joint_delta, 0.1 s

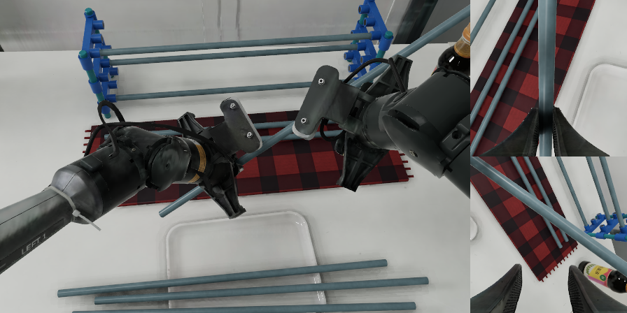R joints 33 82 -75 -21 60 -27, 338 -164 277, 58 -3 -81, 74 -41 54, 41. L joints -38 98 -68 -15 28 38, 345 0 167, 42 -44 -79, -87 -44 -22, 12. Camera 11 12 717, 54 -3 -84, -3 -100 1

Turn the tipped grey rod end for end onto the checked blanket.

R471473506560473635501 L492463527471523441488
